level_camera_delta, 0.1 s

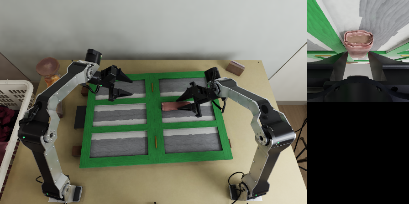R 123 740 362, -81 58 -5, 6 0 -100, 38. L -98 677 412, 82 57 4, -5 0 100, 61. Camera 810, 1 89 45, 100 -1 0

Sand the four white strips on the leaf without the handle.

R502502501500500500462 L500500500500500500501
